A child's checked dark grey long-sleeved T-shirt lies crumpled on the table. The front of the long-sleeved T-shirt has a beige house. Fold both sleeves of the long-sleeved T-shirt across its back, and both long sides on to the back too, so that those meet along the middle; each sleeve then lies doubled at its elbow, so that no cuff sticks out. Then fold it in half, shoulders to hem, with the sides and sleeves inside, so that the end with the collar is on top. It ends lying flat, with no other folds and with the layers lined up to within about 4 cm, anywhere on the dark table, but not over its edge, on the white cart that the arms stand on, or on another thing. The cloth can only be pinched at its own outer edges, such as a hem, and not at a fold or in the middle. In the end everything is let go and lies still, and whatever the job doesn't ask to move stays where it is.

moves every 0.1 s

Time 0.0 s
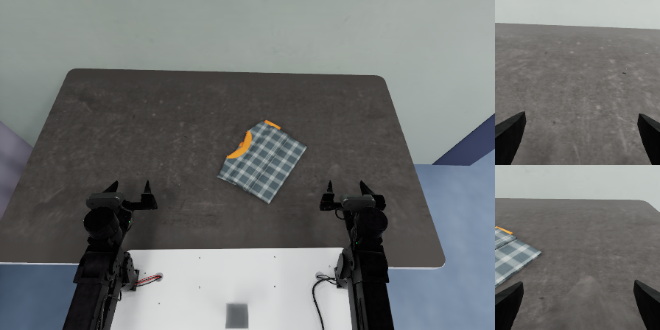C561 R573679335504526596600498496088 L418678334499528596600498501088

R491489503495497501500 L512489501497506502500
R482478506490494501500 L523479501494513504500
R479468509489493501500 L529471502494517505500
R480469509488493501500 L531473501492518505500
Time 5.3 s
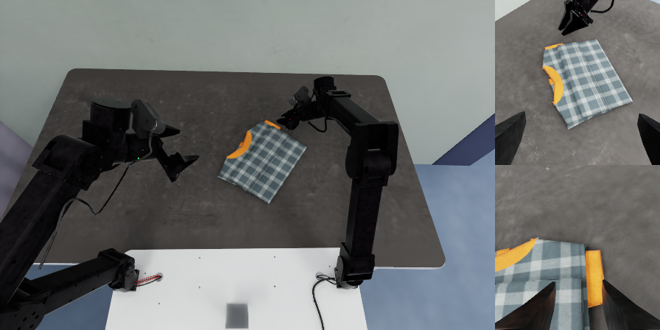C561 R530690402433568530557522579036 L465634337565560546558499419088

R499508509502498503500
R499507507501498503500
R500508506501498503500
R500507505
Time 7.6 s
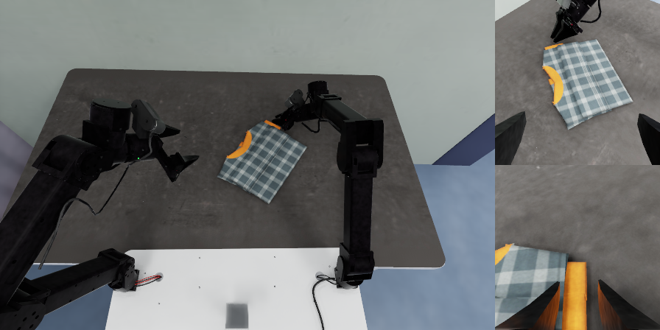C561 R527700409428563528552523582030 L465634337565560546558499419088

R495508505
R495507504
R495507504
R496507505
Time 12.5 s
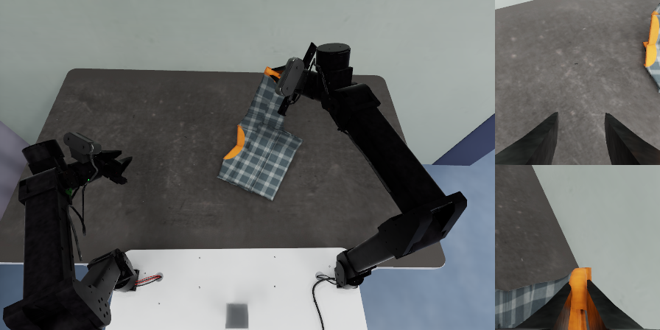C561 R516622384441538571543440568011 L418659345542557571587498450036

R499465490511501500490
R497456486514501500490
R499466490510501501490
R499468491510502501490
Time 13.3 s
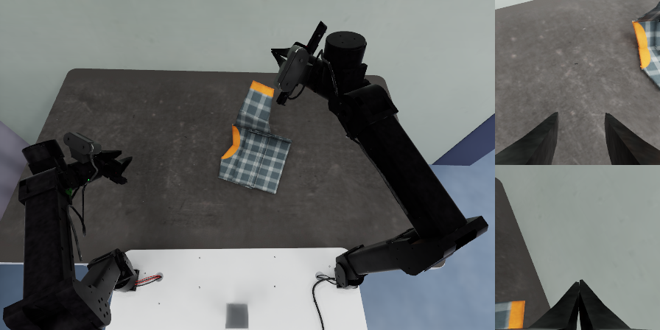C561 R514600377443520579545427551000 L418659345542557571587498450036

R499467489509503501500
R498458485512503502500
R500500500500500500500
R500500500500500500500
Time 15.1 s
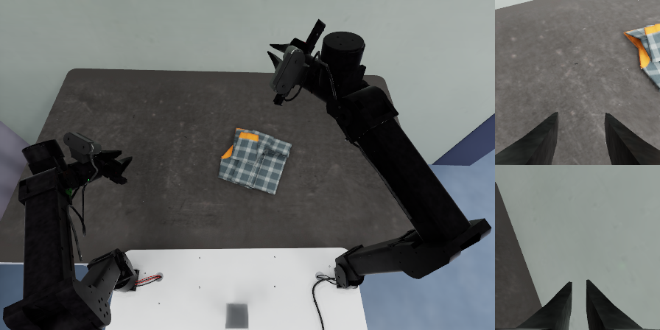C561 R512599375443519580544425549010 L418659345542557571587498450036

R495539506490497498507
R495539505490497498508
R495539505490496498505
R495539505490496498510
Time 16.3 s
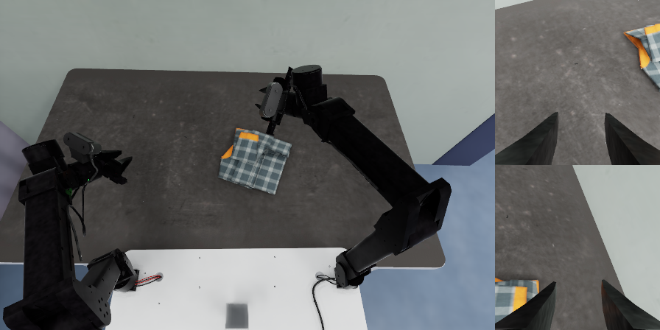C561 R508643381441552562532445577035 L418659345542557571587498450036

R495538504489497500500
R495539504489497500500
R495540503489497500500
R495540503489497500500
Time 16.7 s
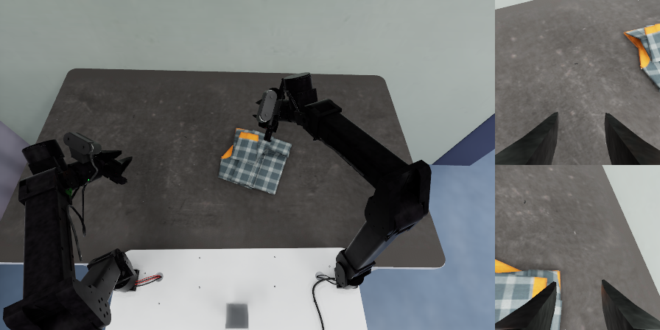C561 R507658383441561553530455584035 L418659345542557571587498450036

R495539504489497501500
R495536503490498501500
R496522502493498501500
R496517502494498501500
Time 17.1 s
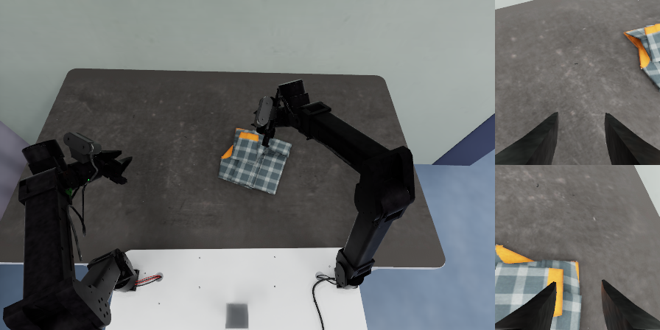C561 R506669385441566546528464589035 L418659345542557571587498450036

R496517501494498501500
R497519500494499501500
R497516499495499501500
R497512500496499501500
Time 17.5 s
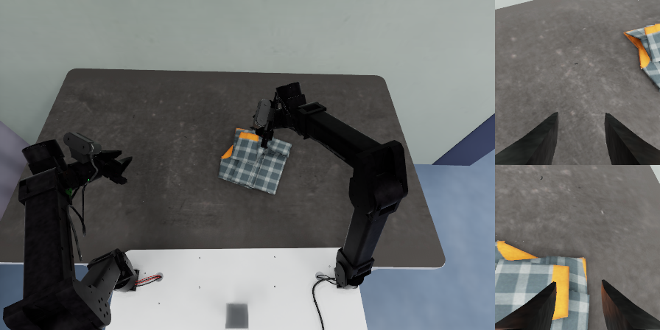C561 R506675385441569542528469591035 L418659345542557571587498450036

R497511500496498501500
R497509500496498501500
R498509499496498501500
R498510498496499501500
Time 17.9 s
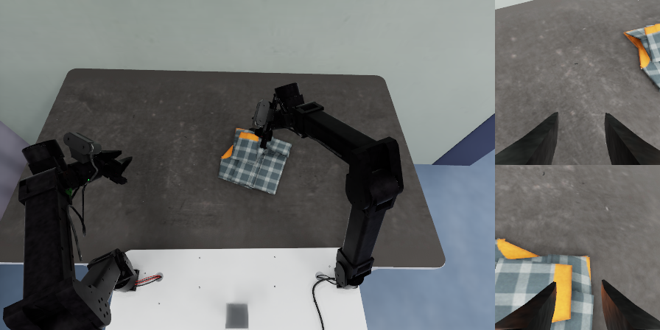C561 R505678386441570540527471592035 L418659345542557571587498450036

R498510499497499501500
R498507498497499501500
R498504498
R498502498
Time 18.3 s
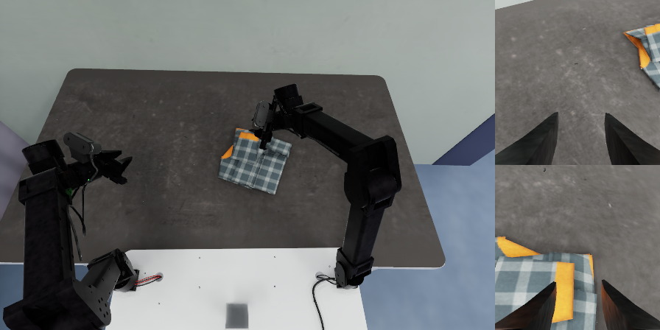C561 R505679386441571539527472592035 L418659345542557571587498450036

R498502498
R498502498
R499502498
hold
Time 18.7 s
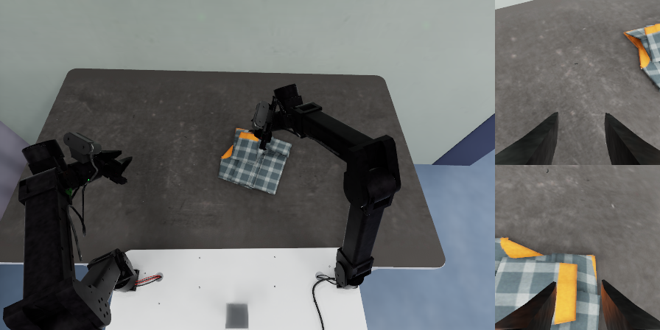C561 R505680385440571537527474593035 L418659345542557571587498450036

hold
hold
R495512502499502500500
R491520504499503500500
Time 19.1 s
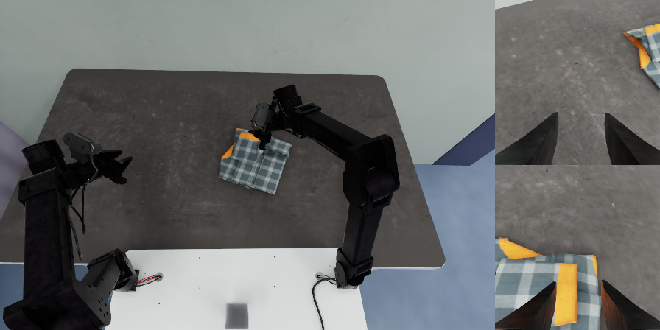C561 R504682386440571537528475593035 L418659345542557571587498450036

R492521505499504499500
R492517505500503499500
R493513506
R494513505
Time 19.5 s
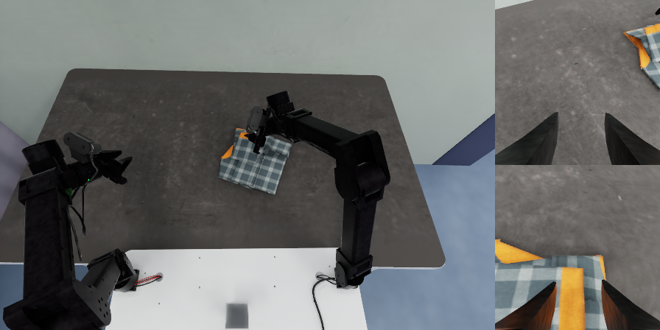C561 R501689387441572537530477592035 L418659345542557571587498450036

R496508504
R497506504
R497506504
R496506504501502499500
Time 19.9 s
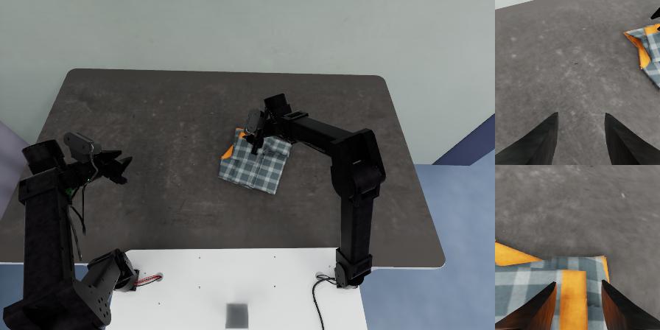C561 R500692388441572537531477592035 L418659345542557571587498450036

R496506504
R496506505
R498505504
R499502503501500499465
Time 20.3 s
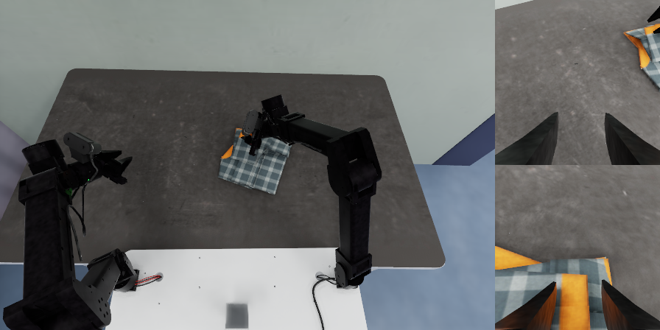C561 R498694389442572538531477592028 L418659345542557571587498450036

R499500502501500499465
R500500501501500499479
R500501500501500499489
R500501500501500499489
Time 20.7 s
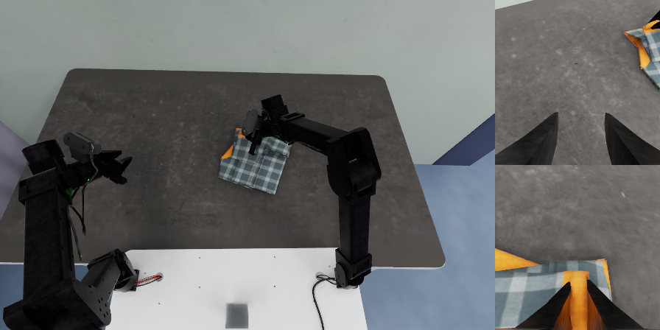C561 R498694389442572538531477592011 L418659345542557571587498450036

R500501500501500499489
hold
hold
hold
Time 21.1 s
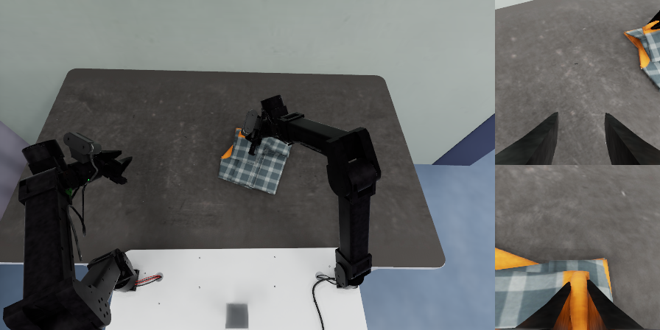C561 R498694389442572539532476592011 L418659345542557571587498450036

hold
R501485499
R502470497
R501459496 L500500501
R501471497
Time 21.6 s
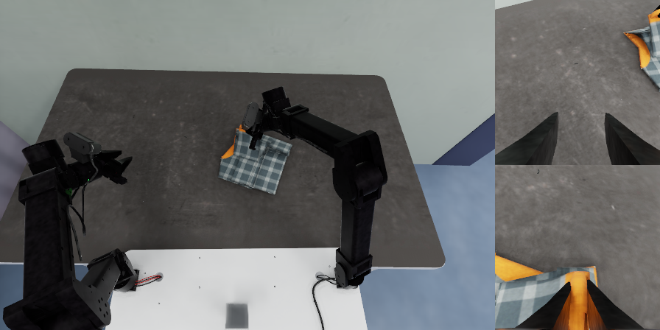C561 R498684389442571540531475592011 L418659345542557571587498450036

R502475494503500500490
R503471493508500500490
R503460493512499500490
R501471497509499500490
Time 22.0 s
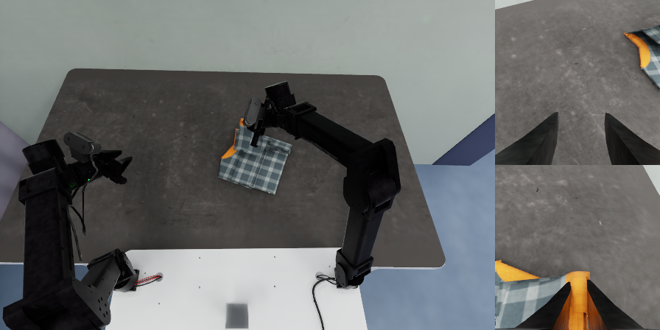C561 R499672386441567546531466589011 L418659345542557571587498450036

R502474496508500500490
R503471493509500500490
R503460492512500501490
R502470496509500501490
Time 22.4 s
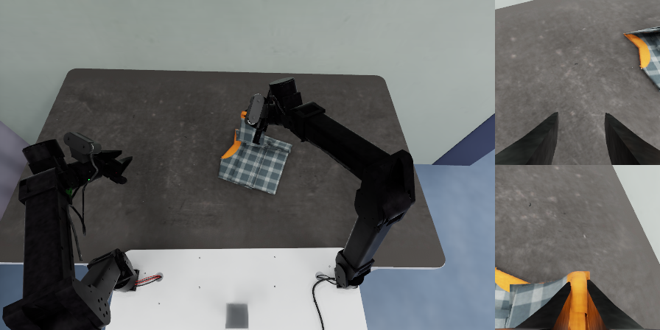C561 R500662384441562552531457585011 L418659345542557571587498450036

R503473496508500501490
R504470493509500500490
R503460492511500501490
R502471495508500501490
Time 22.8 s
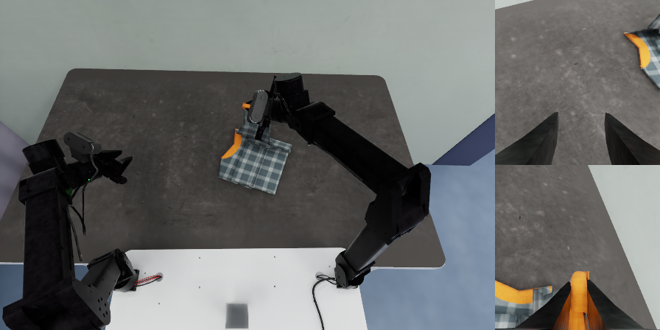C561 R501650381440554559531447579011 L418659345542557571587498450036

R503474495507501501490
R504468493509501501490
R504459491511501502490
R503471494508501501490
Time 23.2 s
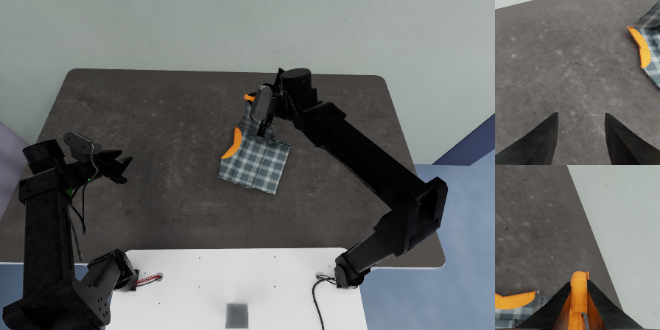C561 R502638379440546565532439573011 L418659345542557571587498450036

R502472494508501501490
R503466493509501502490
R504457491511501503490
R503469495508501502490
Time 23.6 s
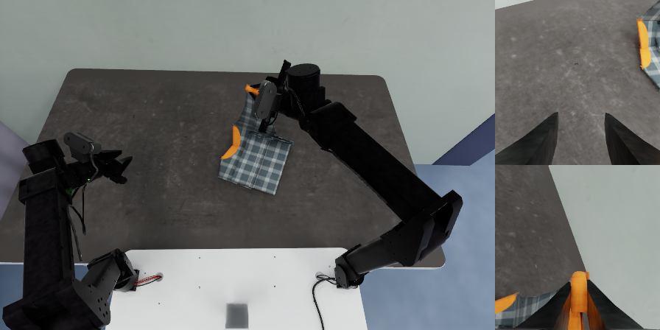C561 R503627376439538570534433566011 L418659345542557571587498450036

R503470494508501502490
R504465493509502502490
R504456491511502503490
R503468493508501503490
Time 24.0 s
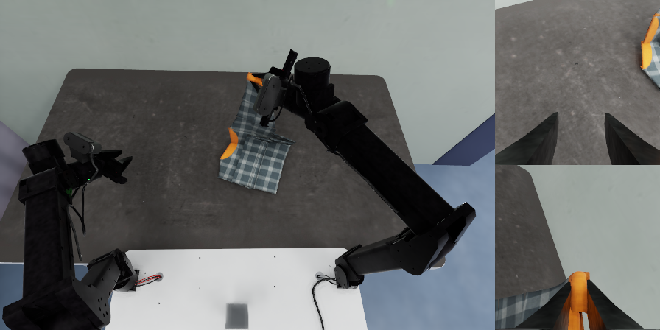C561 R504616374439529574537427558011 L418659345542557571587498450036

R503470493507501503490
R504465493509502503490
R505456490511502504490
R505467493508502503490
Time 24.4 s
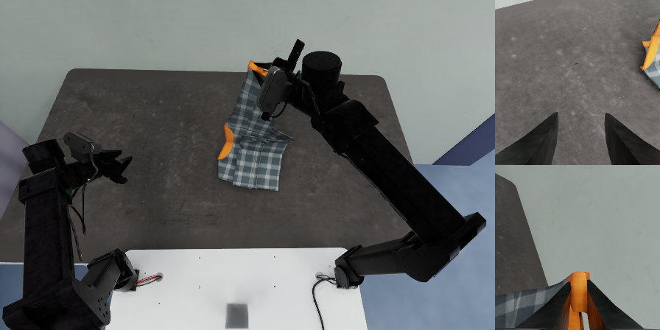C561 R505605371439520577539423551011 L418659345542557571587498450036

R504468493508502503490
R504464492508502503490
R506456490510502504490
R506467492508502504490
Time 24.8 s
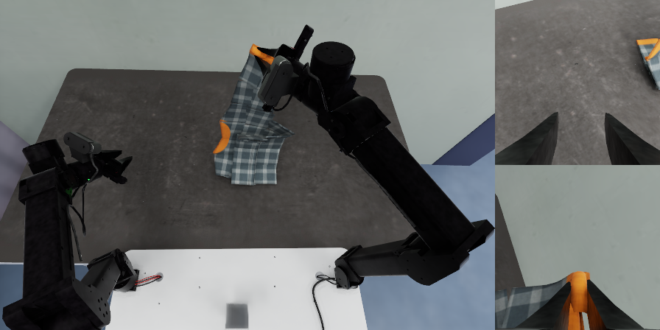C561 R506593368440510579543420543011 L418659345542557571587498450036

R505470492507502504490
R505464492508503504490
R506456490510503505490
R505469493507503504490
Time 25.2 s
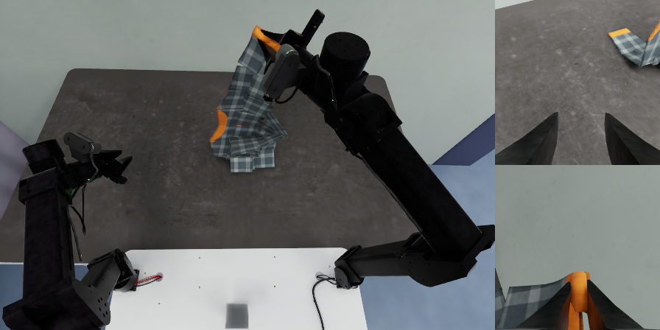C561 R506581365442500581547419534011 L418659345542557571587498450036

R505470493506503504490
R506464491508503504490
R507457489509503505490
R506470492506502504490
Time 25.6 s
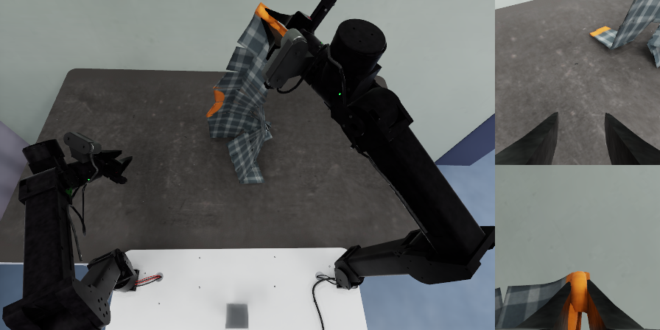C561 R507569363444490582552418526011 L418659345542557571587498450036

R506472493506502504490
R505467492507503505490
R506461489508503506490
R507469491506503505490
